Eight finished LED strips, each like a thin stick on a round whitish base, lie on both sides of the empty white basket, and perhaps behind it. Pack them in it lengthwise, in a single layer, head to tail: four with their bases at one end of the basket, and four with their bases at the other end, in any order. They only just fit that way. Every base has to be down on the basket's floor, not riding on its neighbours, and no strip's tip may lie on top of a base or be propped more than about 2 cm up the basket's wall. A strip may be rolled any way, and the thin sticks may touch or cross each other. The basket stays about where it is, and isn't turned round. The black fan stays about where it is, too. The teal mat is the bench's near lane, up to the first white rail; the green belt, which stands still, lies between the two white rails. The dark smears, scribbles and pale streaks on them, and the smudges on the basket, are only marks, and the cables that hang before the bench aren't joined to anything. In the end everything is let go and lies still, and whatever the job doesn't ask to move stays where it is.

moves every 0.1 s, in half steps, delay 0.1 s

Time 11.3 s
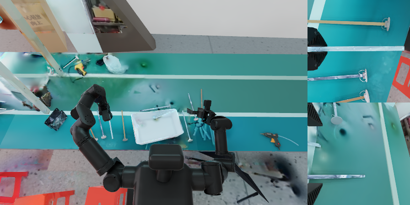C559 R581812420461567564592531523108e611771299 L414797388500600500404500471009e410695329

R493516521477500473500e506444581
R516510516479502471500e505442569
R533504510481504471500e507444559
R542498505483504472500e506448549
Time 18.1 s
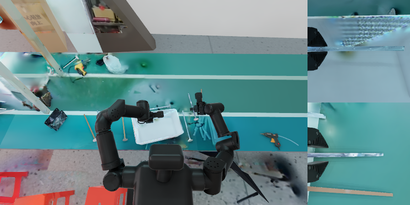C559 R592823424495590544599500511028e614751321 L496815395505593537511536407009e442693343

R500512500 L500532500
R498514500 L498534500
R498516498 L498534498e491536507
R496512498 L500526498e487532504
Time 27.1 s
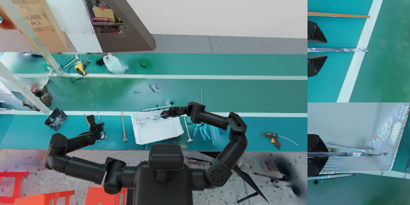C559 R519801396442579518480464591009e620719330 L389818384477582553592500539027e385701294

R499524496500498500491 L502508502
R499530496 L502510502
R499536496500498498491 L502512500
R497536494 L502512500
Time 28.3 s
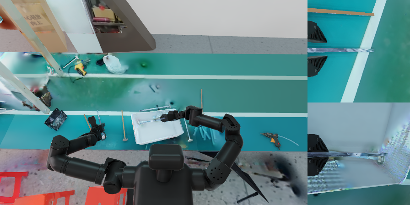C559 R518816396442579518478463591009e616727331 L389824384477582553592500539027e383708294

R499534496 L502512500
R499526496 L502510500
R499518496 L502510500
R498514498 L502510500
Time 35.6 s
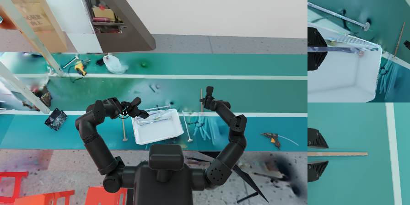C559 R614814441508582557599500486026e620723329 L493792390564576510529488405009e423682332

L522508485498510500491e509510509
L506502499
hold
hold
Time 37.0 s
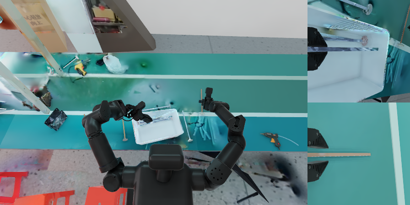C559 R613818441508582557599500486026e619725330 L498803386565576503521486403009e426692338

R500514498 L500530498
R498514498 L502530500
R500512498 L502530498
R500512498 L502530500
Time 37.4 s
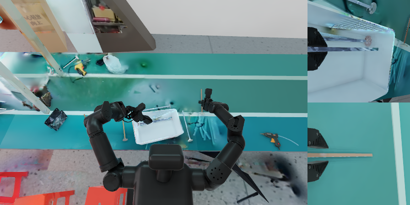C559 R613820441508582557599500487026e619726330 L498809386565576503521486403009e427696339

R502508500 L500520500
R502508500 L500520500
R502510500 L502524500
R502512500 L502530498
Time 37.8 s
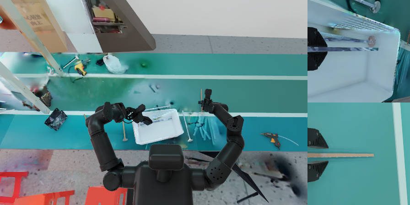C559 R613822441508582557599500487026e618727330 L498813386565576503521486403009e427700341

R502512500 L502530500
R502512500 L500530500
R502512498 L500530500
R502510498 L502520500
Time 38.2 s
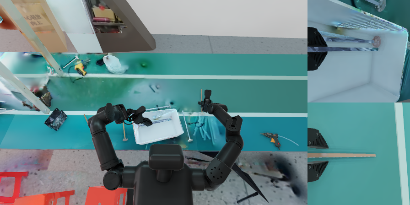C559 R613825441508582557599500487026e617728330 L498820386565576503521486403009e428704342

R502508500 L502514500
R500510500 L502510500
R502508500500500500473 L500506500500502500514
R502504500500500500473 L502502500500502500509
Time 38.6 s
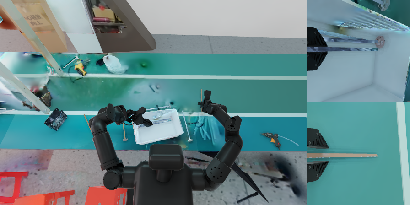C559 R613827440507582557599500487019e617729331 L498823386565576503520486403010e429707343

R502500500500500500481 L502500500500500500508
R500500500500500500491
R502500500500500500491
R502500500500500500491
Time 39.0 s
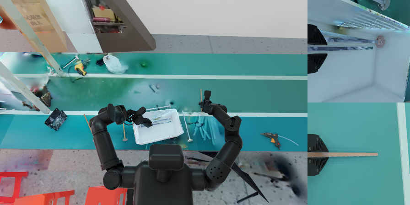C559 R613827441507582557599500487009e617729330 L498823386565576502520486403017e429707343

hold
R500458500 L500460500
R500416500 L500420502
R501384508 L499396506
R501380508 L498398504
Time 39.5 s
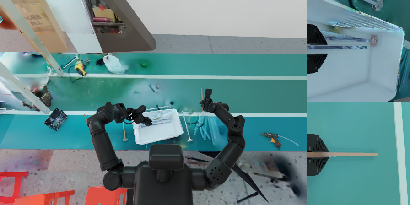C559 R613818440508583556599499487009e620724329 L498813385565576502520485403017e428699341

R501384506 L498400502502500500510
R501384508 L498400504502500500510
R501426508 L498438502500500500508
R501468506 L498478504
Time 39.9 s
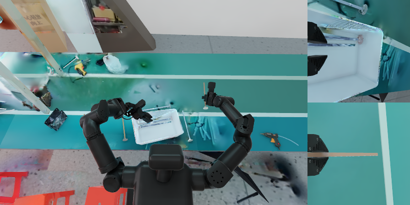C559 R613797440507582557599500487009e624715327 L498794386565576502520486403025e426686335

R502496498
hold
hold
hold
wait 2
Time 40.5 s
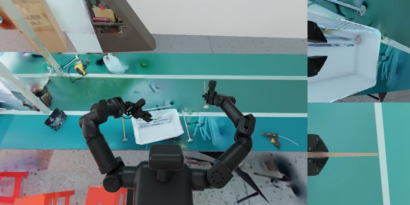C559 R613795441507582557599500487009e624714326 L498793386565576502520486403027e425685334

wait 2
L489498511502494498500e495498495
L457498539504474499500e479496487
L406498575506446497500e459492473
L347500596508422497500e444490461
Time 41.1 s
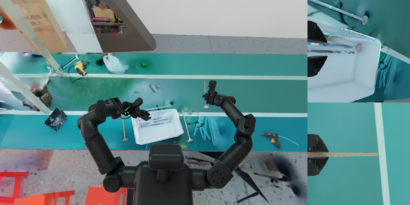C559 R613795441507582557599500487009e624714326 L492793392565575513534487407027e422684332

L286506598508404499500e432490447
L230516577506390501500e427494438
L189530536501382504500e426500432
L173550475495380505500e428506429
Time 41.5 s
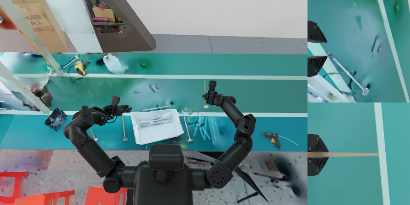C559 R613795441507582557599500487009e624714326 L444795410538573557588491453027e409683322

L186562414489384507500e434512429
L227574365483396508500e444516435
L287570346481412506500e455518444
L352558361483434504500e467516458
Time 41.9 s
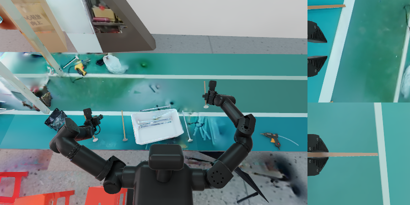C559 R613795441507582557599500487009e624714326 L384808392483579559595496532027e397685309

L421536409490462503500e481510473
L472512464496486501500e493504489
L495500495
L500496502
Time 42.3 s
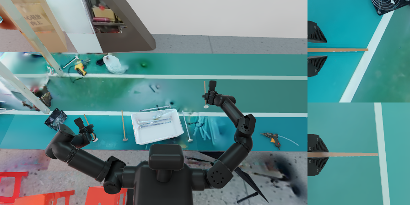C559 R613795441507582557599500487009e624714326 L369815376469582548584500554027e393688304

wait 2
R494500503500496500491e498500502
R474494513504488499491e496498503
R444486527510478499491e491494507
R409478537516466502491e489492511
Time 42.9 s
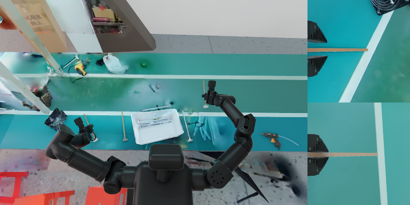C559 R608794443503580560600500495009e624713327 L369814376469582548584500554027e393687303

R381474535518456500491e486488514
R355472528518448500491e482486516
R329470513518436500491e480484518
R316472489518428500491e480484516
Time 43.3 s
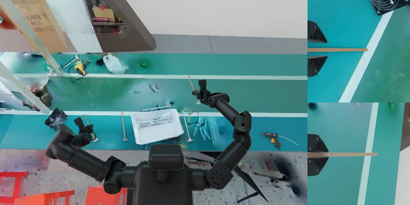C559 R585789448482572567597500526009e621711329 L369814376469582548584500554027e393687303

R307478460514424500491e480482516
R308488426508418497491e478480517
R317496397507414495491e476478515
R339508371503414492491e478478515
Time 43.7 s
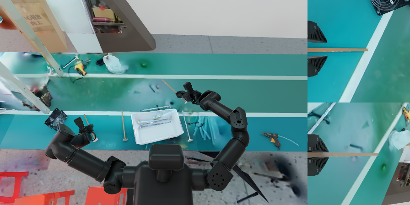C559 R546785438447567552567496574009e617708332 L369814376469582548584500554027e393687303

R368520350497418490491e478478513
R399524344495422489491e478480511
R430526348494428487491e481482510
R459528360494438485491e483484508
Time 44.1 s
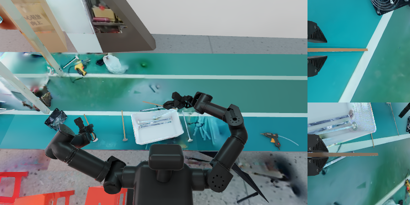C559 R522789407432572514515495599009e613704334 L369814376469582548584500554027e393687303

R476522382494448487491e485486506
R491516412493462491491e489490505
R496510449497478496491e492494503
R499506480498490498491e496496501
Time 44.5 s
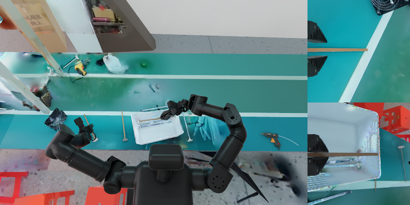C559 R518793386437577489482499598009e611702335 L369814376469582548584500554027e393687303

R499502494
hold
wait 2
R498512500 L500506500
R500524500 L500510500
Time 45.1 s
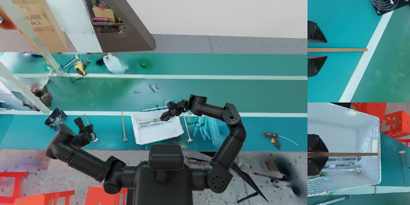C559 R518794384438577487479500598009e611702336 L369814376469582548584500554027e393688304

R500534498 L500514500
R500534498 L500514500
R500534496 L500514500
R500534498 L502514500
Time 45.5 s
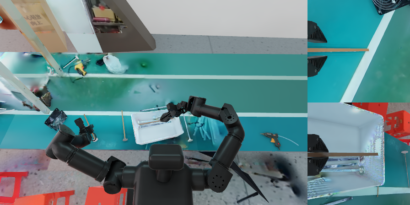C559 R517799385438577487479500598009e609704337 L369817376469582548584500554027e392689304

R500526498 L502510500
R500524498 L500512500
R500528498 L500514500
R500534498500498500491 L500514500
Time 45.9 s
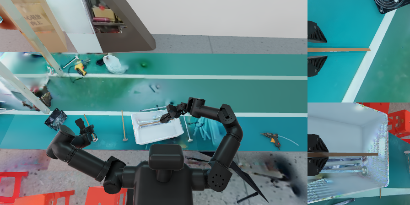C559 R517804384438577487479500598009e608707338 L369819376469582548584500554027e392691304

R500536496 L500514500
R502534496 L500514500
R502534496 L500514500
R500524498 L502510500
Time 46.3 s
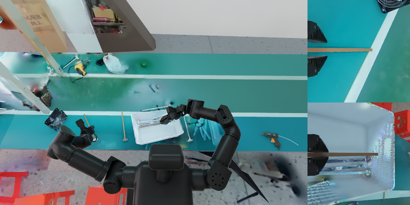C559 R518810384438577486478499598009e607711339 L369821376469582548584500554027e391694305

R500526498 L500510500
R500528500 L500512500
R500534498 L500514500
R500534498 L500514500
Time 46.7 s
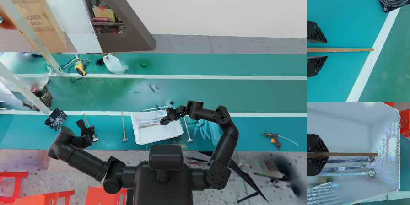C559 R517814384438577486478499598009e606714339 L369823376469582548584500554027e390695305

R500534498 L500514500
R500534498 L500514500
R500526498 L500510500
R500518496 L500512500
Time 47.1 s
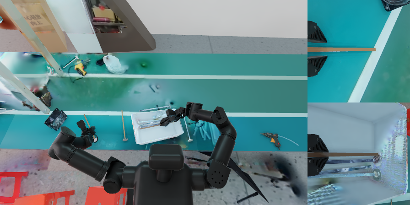C559 R517820384438577486478500598009e604718340 L369825376469582548584500554027e390698305

R500514498 L500512502
R500510498500500500514 L500510500500500498473
R500508498500500498509 L500504500500500498473
R500504500500500500507 L500502500500500500481
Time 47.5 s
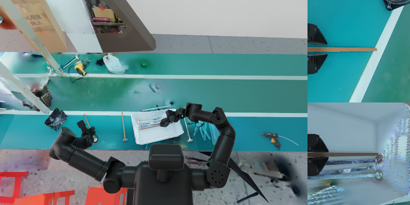C559 R518822384438577486478500598013e604719340 L369827376469582548584500554014e389699305

L500502500500500500492
L500502500500500500492
L500502500500500500492
hold
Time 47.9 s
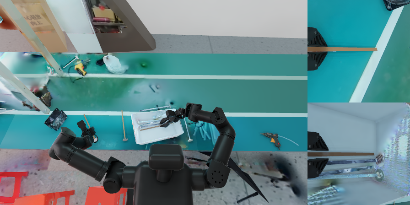C559 R517822384438577486478499598016e604719340 L369827376469582548584500554009e390698305

R500462498 L500460498
R500422498 L500418498
R499394508 L499390506
R499392508 L500392502
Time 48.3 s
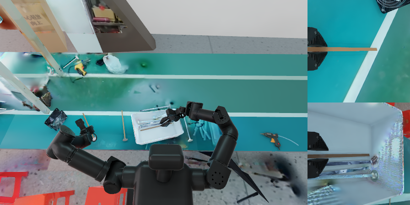C559 R518811383438577486478501598016e607712339 L369814376469582548584500554009e393687303

R499394506502500500511 L498392500
R499394506502500500511 L498392500
R497434506502500500508 L498434502
R499474506 L498476502
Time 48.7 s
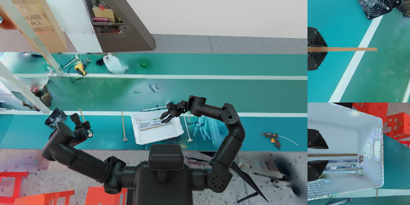C559 R517795384438577486478500597025e610703336 L369797377469582548584500554009e399673299

L501502494
hold
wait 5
R498498502500502502500e502498498
R495492507500510504500e504496497
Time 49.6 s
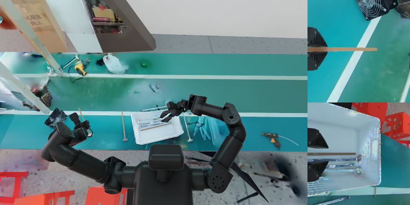C559 R517793384438577486478500598026e610701336 L369796376469582548584500554009e400672298

R494488519499518506500e507490495
R493482527499528508500e509486493
R498480536499536508500e511480489
R505478541497542510500e514476486
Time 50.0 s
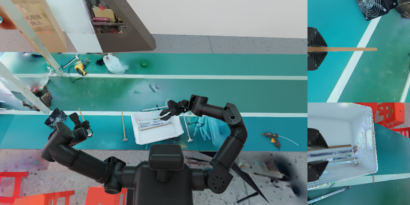C559 R516790389433574496494500600026e612699334 L369796376469582548584500554009e400672298

R518482547497550508500e514474484
R534488547494554503500e517474480
R549494540492558501500e519472478
R564500538490562499500e519472476
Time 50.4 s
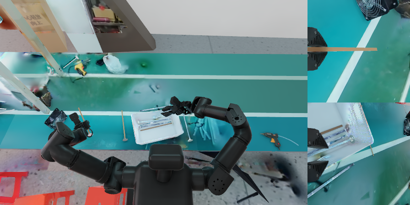C559 R520787399432571520532504595026e615694331 L369796376469582548584500554009e400672298

R582514522487562494500e519472476
R594520508483562490500e517472474
R604528489480562485500e517474474
R606530471478558483500e517476474
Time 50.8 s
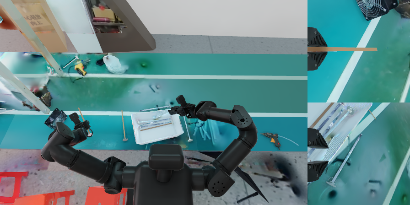C559 R538791403450577540571510569026e618689326 L369796376469582548584500554009e400672298

R605532453476552483500e517478474
R600530438476548481500e517482474
R594526429476542479500e515484476
R580522423476536481500e513486477
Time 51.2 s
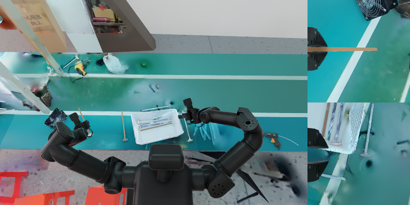C559 R559797393477589539593508536026e622685321 L369796376469582548584500554009e400672298

R565516428478530483500e510488481
R552512436481522488500e510490485
R536506452487516490500e508492487
R524502471491510493500e505496493
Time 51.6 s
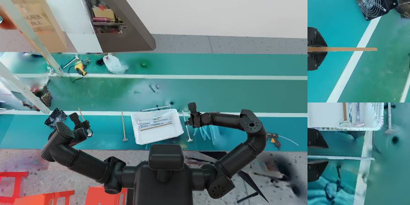C559 R572801379494596528599501516026e624683318 L369796376469582548584500554009e400672298

R507500489e502498496
hold
hold
hold
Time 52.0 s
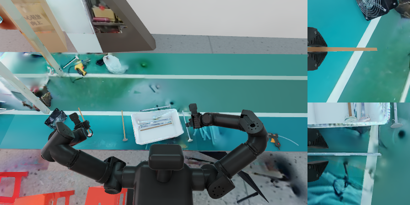C559 R574801376497597525599500513026e624682317 L369796376469582548584500554009e400671298

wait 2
L512492518502508500491e505496505
L546470564507528505491e519490523
L606448618515558510491e539484545
L681438648517586510491e556482565
L759454635513608508491e574488582
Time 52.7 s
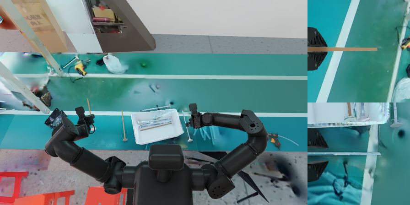C559 R574801376497597525599499513026e624682317 L390786396487576564598501518009e407669306

L825478593506622503491e587498594
L707502536500574500491e553504557
L719518491494578497492e557512558
L794538434486610496491e580520572
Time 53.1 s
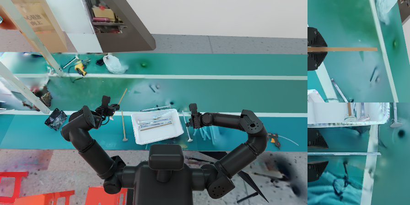C559 R574801376497597525599499513026e624682317 L436783407526574562591502458009e419668318

L714526446492576497491e560516552
L676534415489568495492e555522545
L694540369483584494492e564530550
L685536358481582492491e566532549
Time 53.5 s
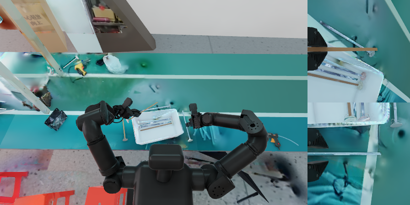C559 R574801376497597525599499513026e624682317 L481789391558577528550494413009e431672328

L602524406487548494491e539524529
L539512463494518497492e515512512
L509504493
hold
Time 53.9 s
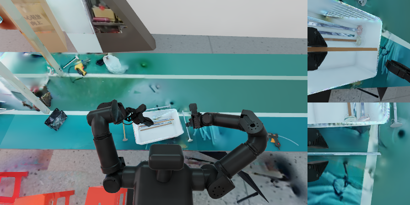C559 R574801376497597525599499513026e624683317 L500793375565576503522486403009e439676334

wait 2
R500512500 L502514500
R498522500 L502524498
R498528498 L502530498e475528509
R498528498 L502530498500502500491e467530508
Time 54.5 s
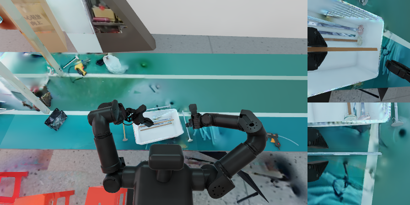C559 R574803376497597525599500512026e624684318 L500796375565576503521486403009e439678336

R498528498 L504528502
R498528498 L504530500
R498520500 L502522500
R498520500 L502522500e477524503
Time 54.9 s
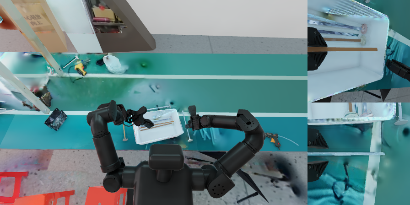C559 R574809376497597525599500512026e623686321 L501802375565576502521485403009e435684338

R498524502 L502526502e475528505
R498528498 L504528502
R498528498 L502530500
R496528498500498500500 L502530500
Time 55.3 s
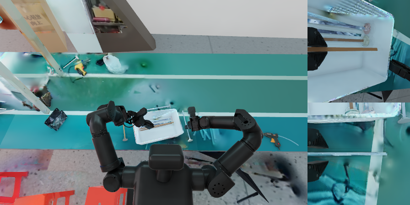C559 R574813376497597525599499512026e622689323 L501807375565576503520486403009e433688339

R496528500 L502532498
R498520500 L502522498e487522504
R498520500 L500522500e484524502
R498524500 L501524504
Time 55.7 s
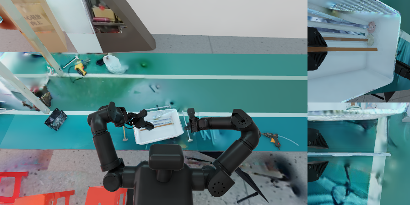C559 R574818376497597525599499513026e621692325 L501812375565576502520486403009e432693341

R498528498 L500530500
R498528498 L500532500
R498528500 L500532500
R498528500 L502532500
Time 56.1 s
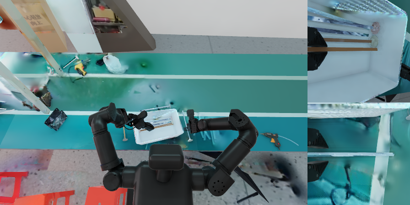C559 R574823376497597525599499513026e620694327 L501818375565576503521485403009e432698342

R498520500 L502520500
R498514500 L502514500
R498512502 L500512502e488514499
R498508500502498500473 L500508500502502500514e488512499
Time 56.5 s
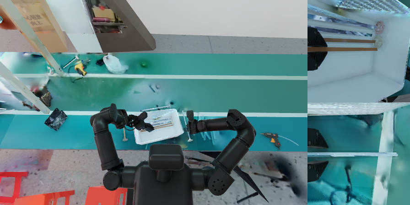C559 R574827376497597525599499513026e619697329 L501822375565576502520486403009e432702343

R498502500500498500473 L500502502502500500510
R498500498500498502481 L500502502500500502508
R498500498500500502491
R500500498500500500491
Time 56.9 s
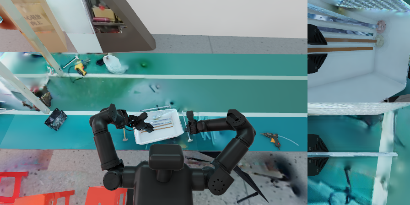C559 R573828376497597526599500513009e619697329 L501823375565576502520486403017e431703343

R500500498500500500491
hold
R500470498 L500454502
R500438500 L500410502
